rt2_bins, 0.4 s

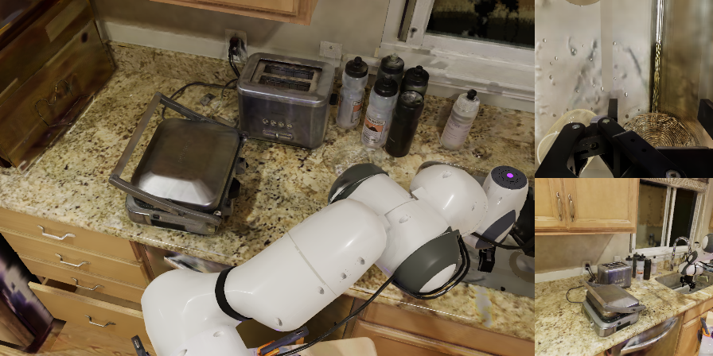R 322 -698 -40, 2 -20 -98, -92 39 -9, 75. Camera -251 -59 1046, 64 -8 -77, -13 -99 0

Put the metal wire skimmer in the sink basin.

0 134 125 201 128 129 128 0
